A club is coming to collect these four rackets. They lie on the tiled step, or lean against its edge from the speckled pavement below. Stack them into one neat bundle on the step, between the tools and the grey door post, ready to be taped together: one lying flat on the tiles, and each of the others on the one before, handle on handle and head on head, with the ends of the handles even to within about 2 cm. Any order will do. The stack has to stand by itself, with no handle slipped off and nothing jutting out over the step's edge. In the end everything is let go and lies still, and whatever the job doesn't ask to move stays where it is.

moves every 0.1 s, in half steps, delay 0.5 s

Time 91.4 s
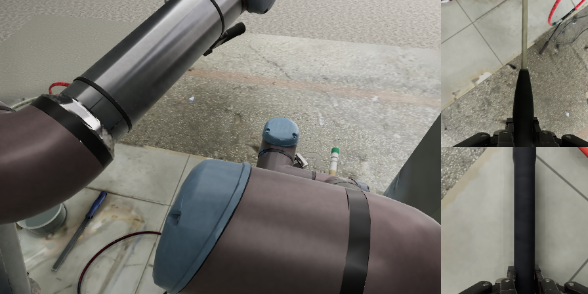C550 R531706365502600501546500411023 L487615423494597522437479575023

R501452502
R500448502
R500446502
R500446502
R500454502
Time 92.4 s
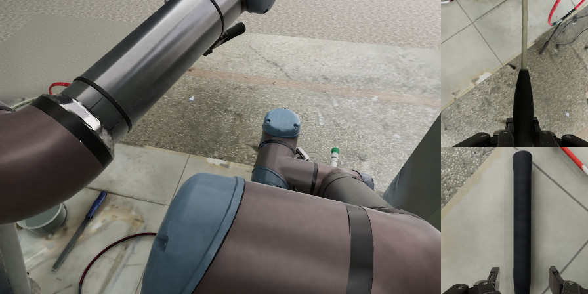C550 R531698365502600500546499411060 L487615423494597522437479575023

R501494502
R501496502
hold
hold
hold
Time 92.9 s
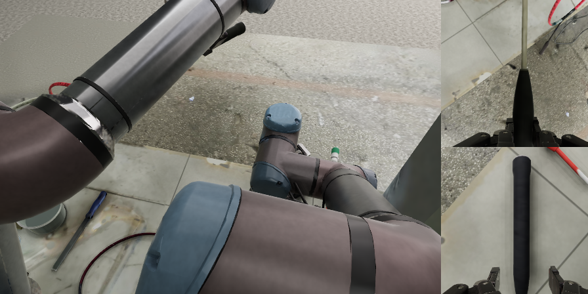C550 R531696365502600500546499411060 L487615423494597522437479575023

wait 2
R502496500500502500500
R510484501502510500500
R525464500505522503500
R542440498507538504500
R559414496511556507500
R574390492514572510500
R588368485517586513500
R599348476519598515500
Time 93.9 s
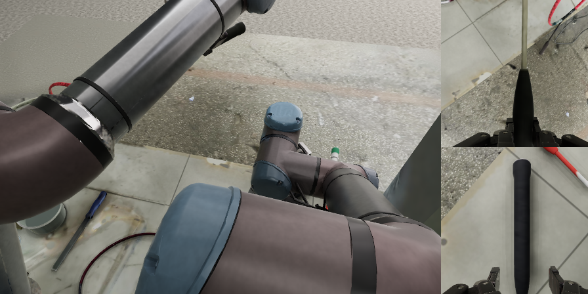C550 R532695365502600501544500410060 L487615423494597522437479575023

R606332465522608518500
R607318451524618521500
R607310439526624521500
R602304425527628523500
R593302412527630525500
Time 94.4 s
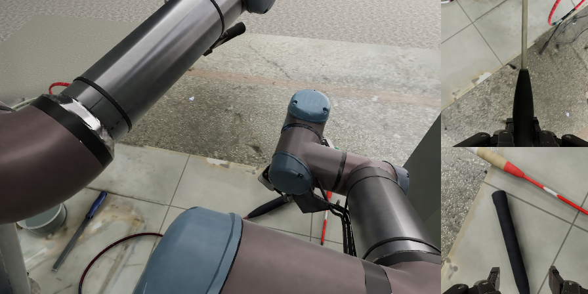C550 R542679364499600508511508401060 L487615423494597522437479575023

R583304403528632528500
R568310396529630530500
R554320392529626530500
R538332392529622532500
R525346395529614530500
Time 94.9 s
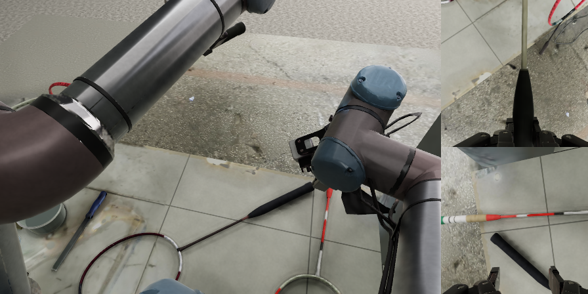C550 R560648355498597524444519419060 L487615423494597522437479575023

R511362402527606530500
R502378410526596527500
R494396420525584525500
R490414433521570522500
R489434448518556517500
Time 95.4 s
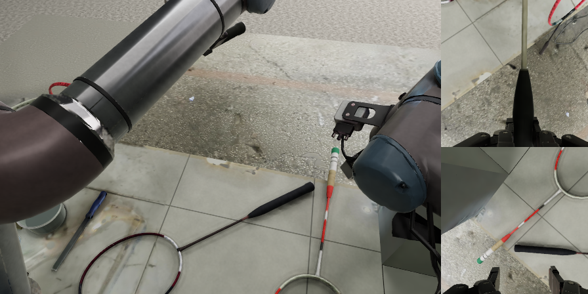C550 R568624341503593537407516467060 L487615423494597522437479575023

R489454462513540514500
R492472475508526508500
R495484486505516505500
R498494493501508502500
R499498496
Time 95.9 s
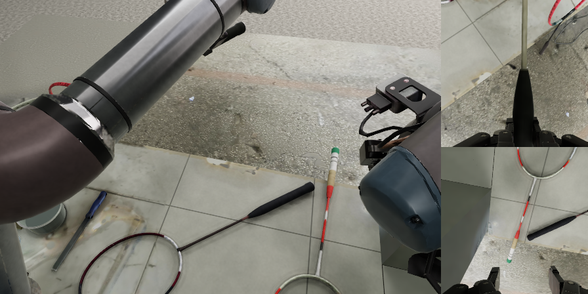C550 R568606328511588547401504516060 L487615423494597522437479575023

hold
hold
hold
hold
hold
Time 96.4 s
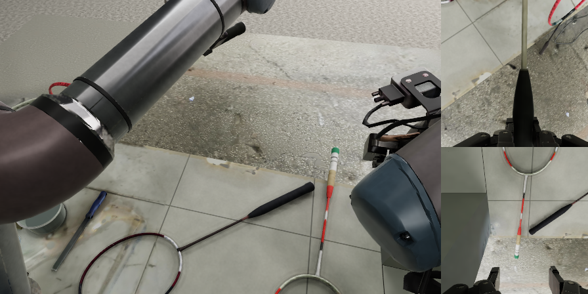C550 R567603326513587548403501524060 L487615423494597522437479575023

hold
L516518496499502498490
L560566482495506497490
L623638455489512493490
L685716413484518490490
L661692419485516492490
L620648434489512493490
L635682400487514493490
L655732354482518491490
L633702369483516494490
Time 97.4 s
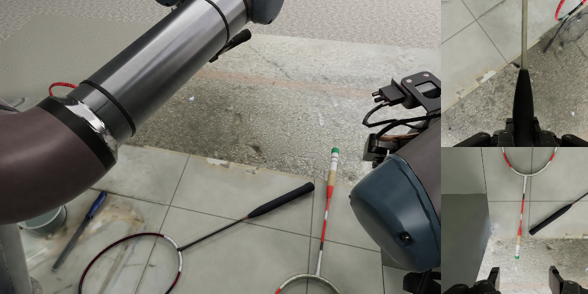C550 R567604325513587548403501525060 L496624420496598520439482577023

L597654395487512495490
L593672365485514496490
L590692335483516496490
L574662358486514497490
L564662347485514496490
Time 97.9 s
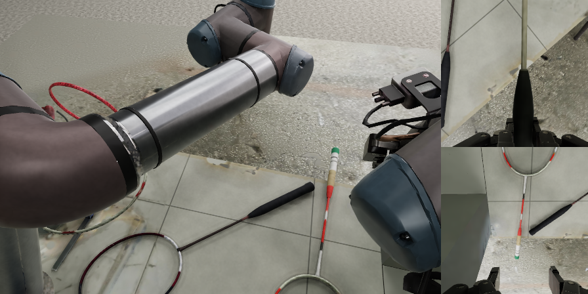C550 R567604325513587548403501525060 L519654404502599512445491583023

L542626375488512499490
L528590408492508500490
L515556440494504500490
L508532467
L504516483
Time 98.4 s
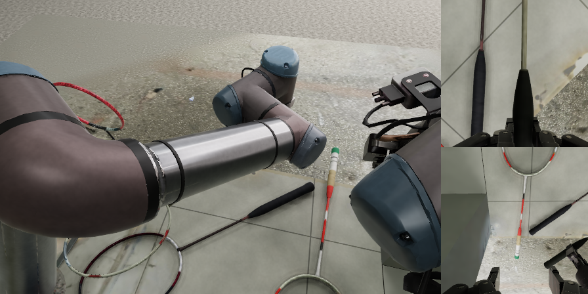C550 R567604325513587548403501525060 L533682382505600503452499588023

L502508492
L501504496
hold
hold
hold
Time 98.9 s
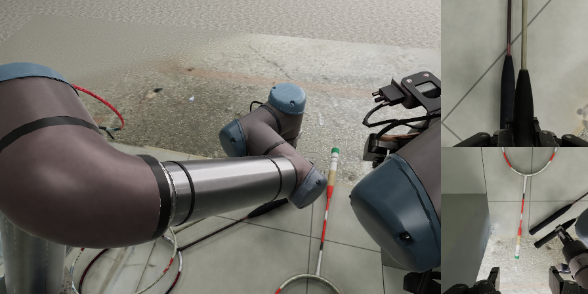C550 R567603325513587548403501525060 L535690373505600500454502589023

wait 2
L504506493
L507512487
L511520480
L512526476
L512532478
L509536480
L506534485
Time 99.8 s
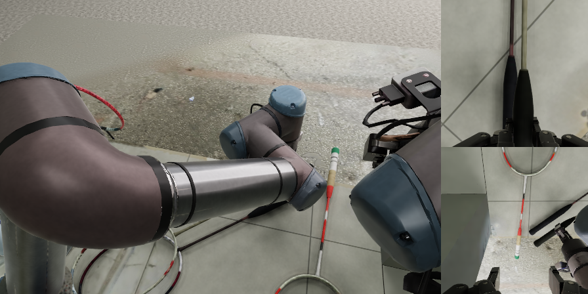C550 R567603325513587548403501525060 L536691372505600500454502589023

L505534489
L501528494
L501522496
L500514498
L500508500
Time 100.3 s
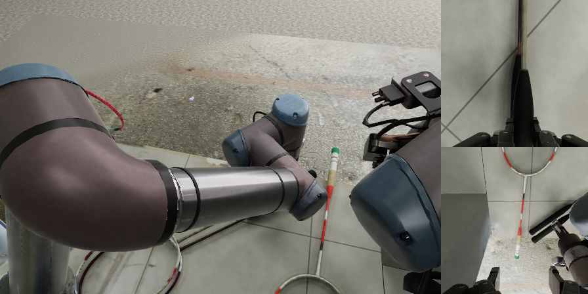C550 R567603325513587548403501525060 L538696369505600500454502589023

L500504500500502500537
L500504500500502500537
L500502500500502500537
L500502500500502500537
L500488500500500500532
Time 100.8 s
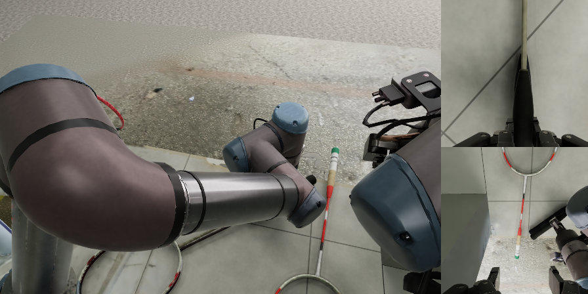C550 R567603325513587548403501525060 L538699368505600500454502589023

L498476500500500500516
L498464500
L500452500
L500446502
L500444502
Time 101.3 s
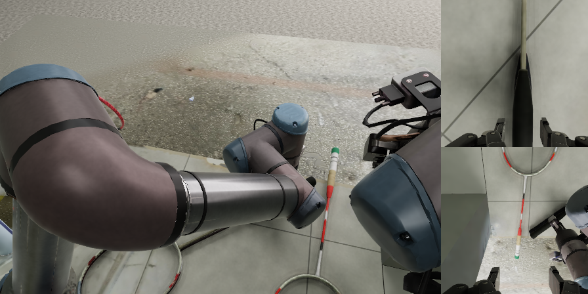C550 R567604325513587548403501525060 L538699368505600500455502589059

L500444502
L500450502
L508462510500496498500
L514474516500492498500
L521482524500490498500
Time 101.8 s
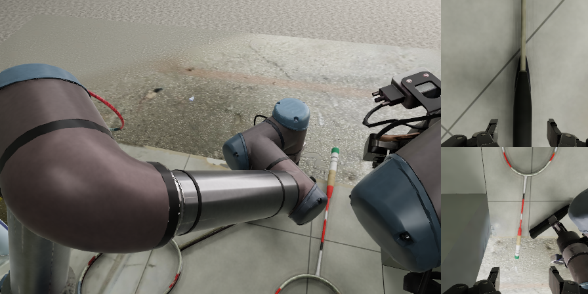C550 R567604325513587548403501525060 L538694368504600500455502589060

L524488529500486498500
L525494531500486498500
L526494534500484498500
L526496534500484498500
L526496534499484498500
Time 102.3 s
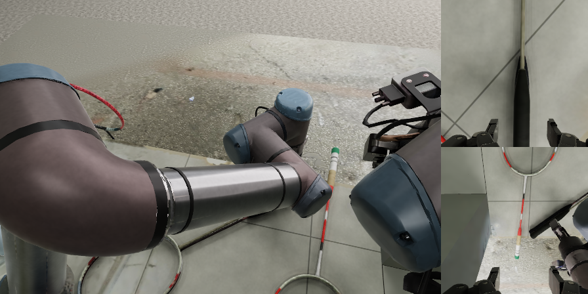C550 R567604325513587548403501525060 L539689369505600500454502589060

L526496534499484498500
L526496534499484498500
L526496536499486498500
L526496536498486500500
L526498536498484500500
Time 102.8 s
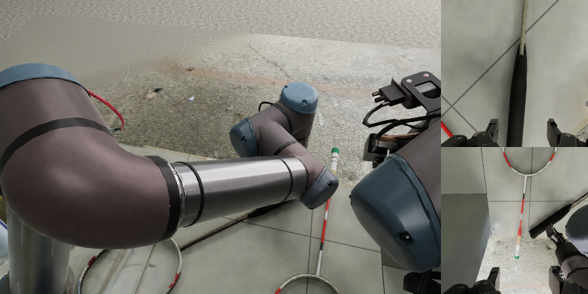C550 R567604325513587548403501525060 L543688373506600501447503585060

L526498536498484500500
L524498535500484498500
L524498535500484498500
L524498535500484498500
L524498535499484498500
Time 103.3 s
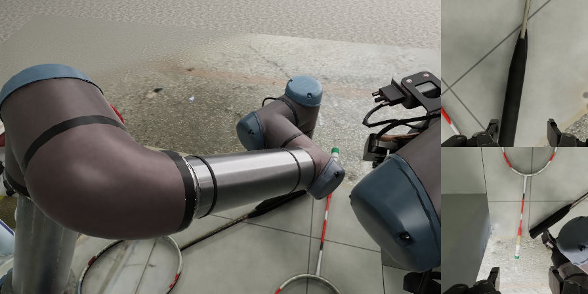C550 R567604325513587548403501525060 L547688378507600500442504581060

L517498529499488498500
L516498527499488498500
L514500524499488498500
L514500524500490500500
L514500524500490500500
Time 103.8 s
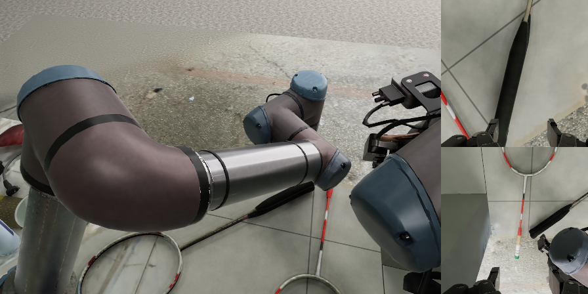C550 R567604325513587548403501525060 L550688383507600501435504576060

L513500522500490500500
L513498522500490500500
L512498519500492500500
L510498519498492500500
L508498517499492498500
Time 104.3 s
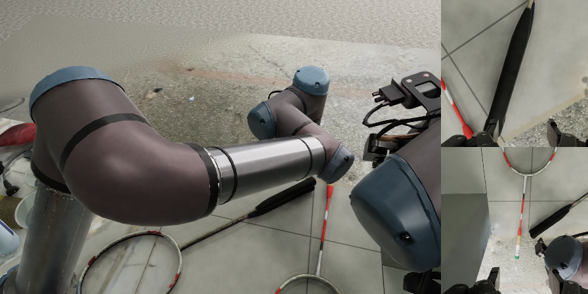C550 R567604325513587548403501525060 L553688387508600501431505572060

L506498516499492498500
L507498514500494498500
L507498514500494500500
L507498514
L505498512
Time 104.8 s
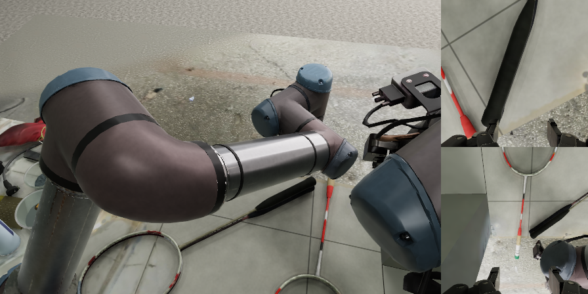C550 R567604325513587548403501525060 L555689390508600501428506570060

L503500511500496500500
L504500509
L504498509500494500500
L504498509
L504498509
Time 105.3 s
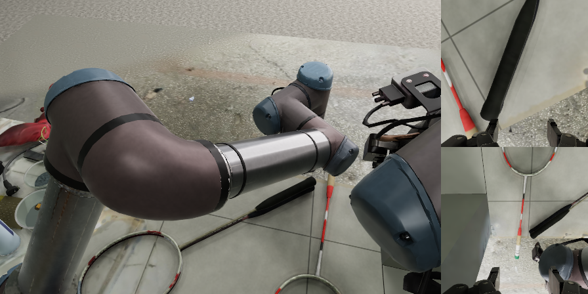C550 R567604325513587548403501525060 L556689391509600501427506568060

L501498511500496500500
L501498511500496498500
L501498511
L504498509499496498500
L504498509499494498500
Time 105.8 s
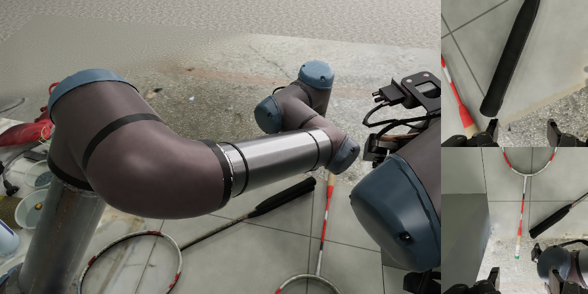C550 R567604325513587548403501525060 L557689392509600501426506567060

L504498507
L502498507
L501498504
L499498504
hold
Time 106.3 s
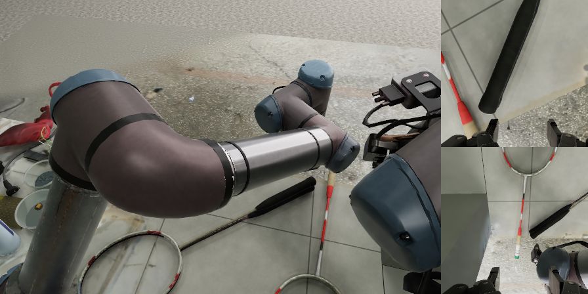C550 R567604325513587548403501525060 L557689393509600501425506565060

hold
hold
hold
hold
hold
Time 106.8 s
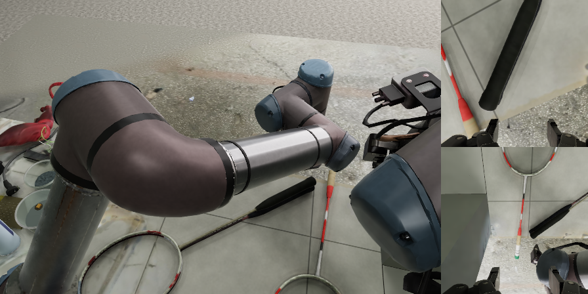C550 R567604325513587548403501525060 L557689394510600501423507564060

hold
L513504497500496502500
L541512494499484506500
L580526487498468510500
L619540477497452514500
L640550470498440516500
L643554464498440514500
L620546467499448512500
L583534474500464508500
L550520482500478506500
L528512489501490504500
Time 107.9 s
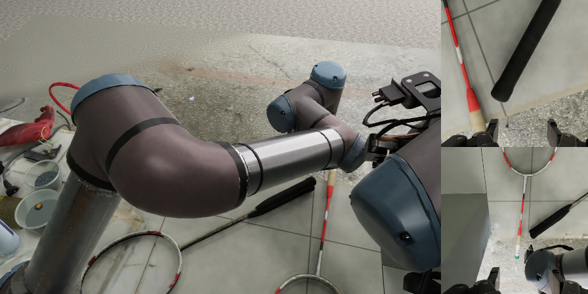C550 R567604325513587548403501525060 L569693392505600500413504549060

L514506493
L507504496
L505502497
hold
hold
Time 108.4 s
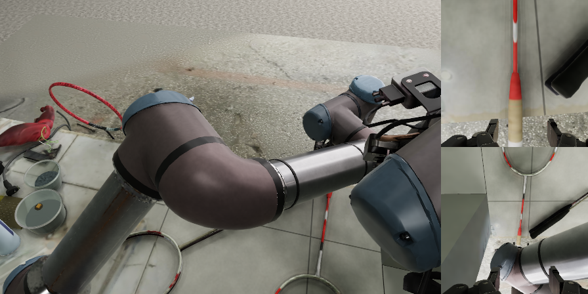C550 R567604325513587548403501525060 L581697389500600501405500532060

hold
hold
hold
hold
L498512501
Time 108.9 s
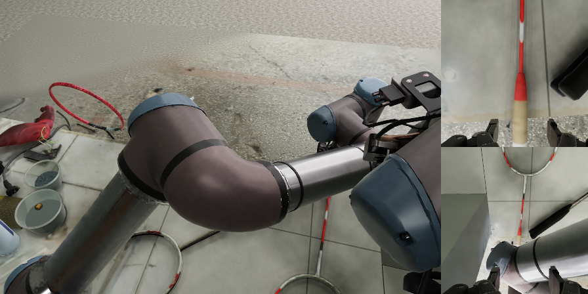C550 R567604325513587548403501525060 L582698389499600501405499532060

L498524501
L498536501
L498544501
L500548500
L500544502
L500544502500498500460
L498542501500498500460
L498532500500498500460
L498524500
L498514500500500500460
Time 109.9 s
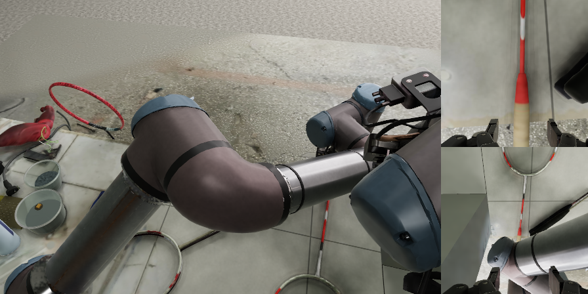C550 R567604325513587548403501525060 L582704389499600501405499532060

L498508500500500500467
L498506500500500500477
L498506501500500500477
L498494500500500500477
L498480500
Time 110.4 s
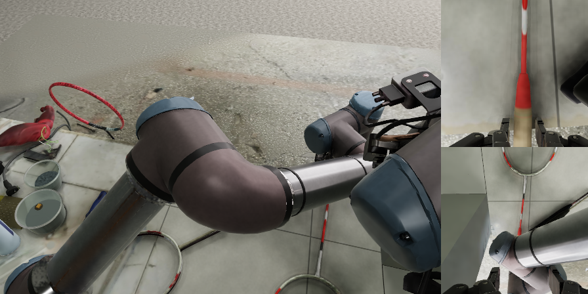C550 R567604325513587548403501525060 L582708389500600501405499532023

L498468500
L498458500
L500448502
L500450502
L502454509499508498490
L505456514497514495490
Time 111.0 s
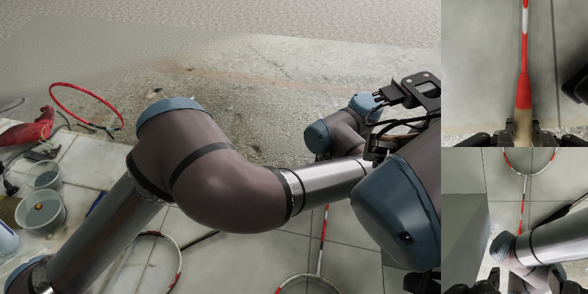C550 R567604325513587548403501525060 L582707388499600501405499532023

L505458520496522493490
L506458524496526491490
L506458524496528491490
L506458526496530491490
L506458526496530491490
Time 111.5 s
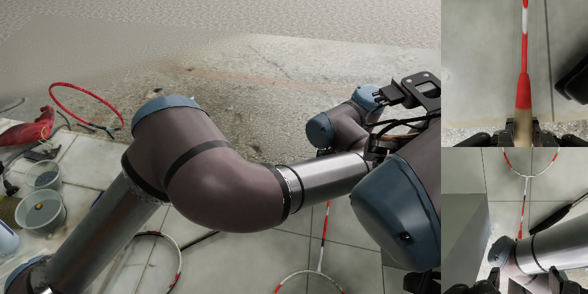C550 R567604325513587548403501525060 L582701389500600501406500535023

L506458526496530491490
L504460526496530491490
L504462526498530491490
L504464526499530489490
L504464526499530489490
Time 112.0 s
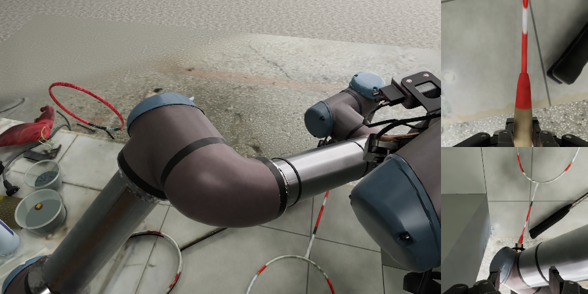C550 R567604325513587548403501525060 L583696392504600498412504547023

L501472521498524491490
L500480515500516494490
L499488510499510498490
L499494506
L499498504
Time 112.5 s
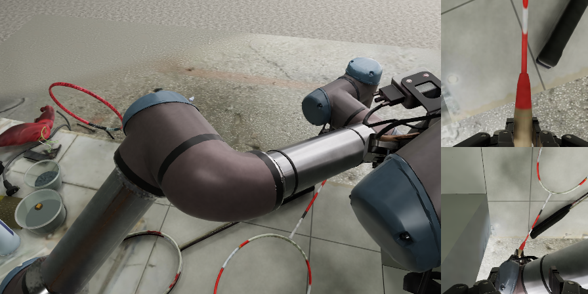C550 R567604325513587548403501525060 L584689396509600496421510561023

hold
hold
hold
hold
hold
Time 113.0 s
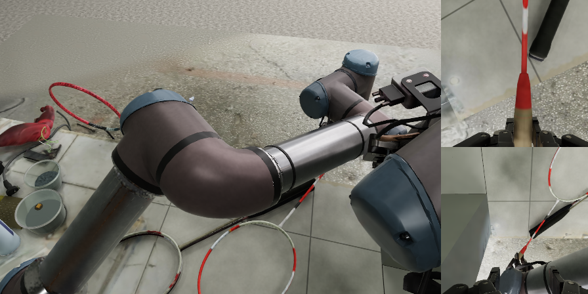C550 R567604325513587548403501525060 L585687397510599495425511566023

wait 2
L495498497
L480494491502504499490
L458490479506510500490
L430480466508518500490
L401478452510526501490
L372478436512532501490
L349480422514536502490
L331486411514538502490
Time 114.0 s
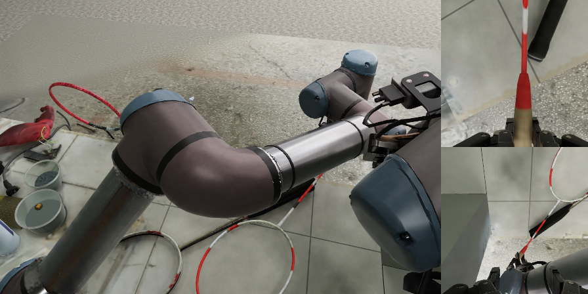C550 R567604325513587548403501525060 L582687396510599495426511567023

L320492406516538502490
L320500404514538503490
L329504409514534503490
L353508421512530503490
L388508438508522502490
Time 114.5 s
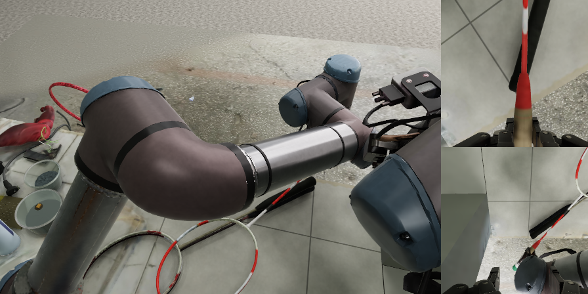C550 R567604325513587548403501525060 L563685387509600500438506578023

L426506458506514501490
L457502475504508501490
L477500486
L489498493
L497498497
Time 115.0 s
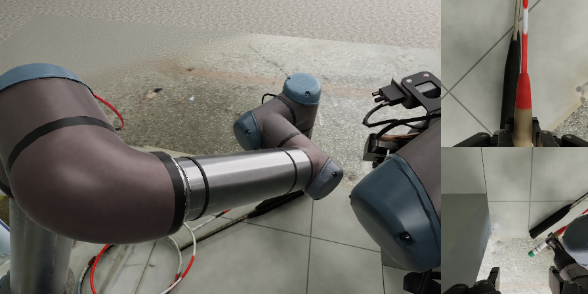C550 R567604325513587548403501525060 L540685375508600504451500587023

hold
hold
hold
hold
hold
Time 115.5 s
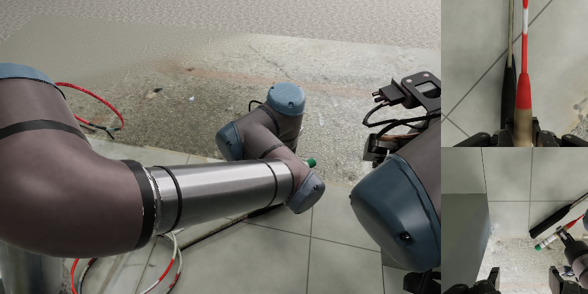C550 R567604325513587548403501525060 L536686372507600505453499588023

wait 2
L504506493
L509512488
L513520483
L513528481
L513536481
L511540482
L508538485
L506538491
L503530495
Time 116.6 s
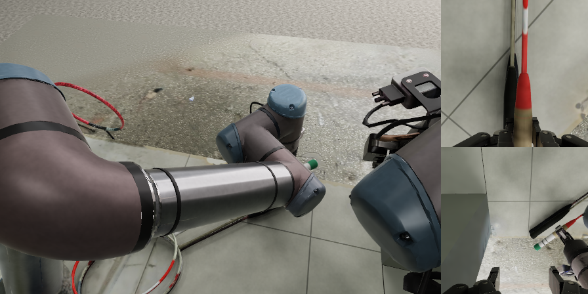C550 R567604325513587548403501525060 L537687371508600506454499589023

L501526496
L500518498
L499512498
L498508500500500500537
L498506500500500500537
